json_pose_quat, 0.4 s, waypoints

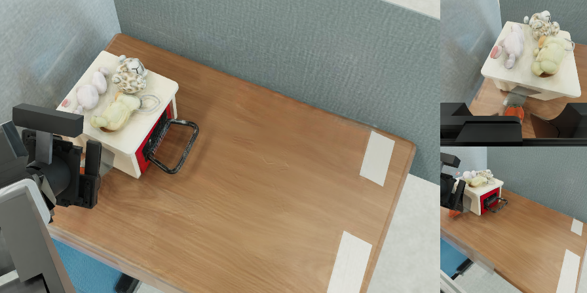R 240 204 34, 72 12 -69, 20 -98 4, 66. Camera 1 -162 846, 43 20 -88, 43 -90 0
{"arm": {"position": [0.240, 0.204, 0.034], "rotation": [0.022, -0.913, -0.097, -0.395], "gripper": 0.066}}

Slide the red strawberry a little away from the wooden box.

{"arm": {"position": [0.242, 0.205, 0.020], "rotation": [0.036, -0.911, -0.100, -0.398]}}
